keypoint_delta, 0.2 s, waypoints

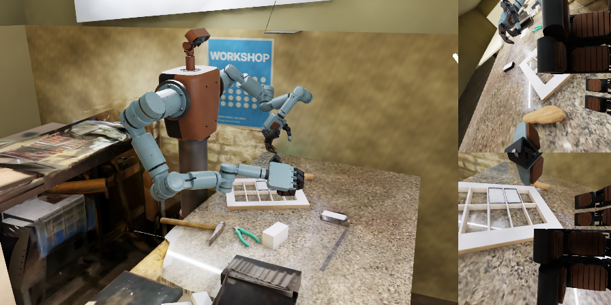R 242 693 1562, -5 67 74, -85 -41 32, 66, tips -74 -66 114, -89 -143 119, -66 -155 116, -14 -82 62, 5 -92 53. L 280 679 2003, 50 42 -76, -79 58 -21, 89, tips -77 64 114, -94 164 114, -70 177 111, -12 83 61, 8 92 53. Base. Camera 843, 0 34 94, 100 0 0

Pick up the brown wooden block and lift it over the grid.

R509511480508465536510440532t501500500i500500500m500500500r500500500l500500500 L519501506458525516457502453t500500500i500500500m500500500r500500500l500500500 B500500500
